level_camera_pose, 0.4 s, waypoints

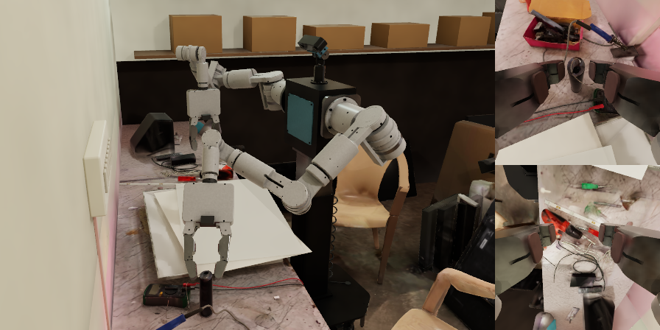R -208 690 2152, 0 100 -2, -93 -1 -36, 101. L -120 751 1129, 0 71 -71, -100 -1 -1, 62. Base. Camera 876, 0 34 94, 100 0 0
R448673788500600498407499464101 L470688532500571429400499499062 B500500500

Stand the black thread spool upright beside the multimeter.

L470689531501571430400500498063 B500500499
